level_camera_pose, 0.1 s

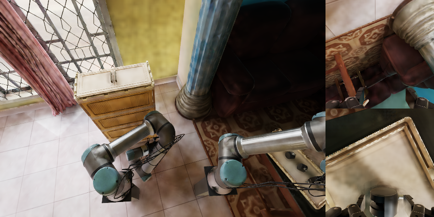R 954 1081 146, 0 100 0, -100 0 0, 67. L 26 1206 443, 88 26 41, -26 -46 85, 72. Camera 1628, 0 84 54, 100 0 0
R738770286500600500400500500067 L507802361588526541474454585072

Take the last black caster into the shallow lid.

R738768286500600500400500500067
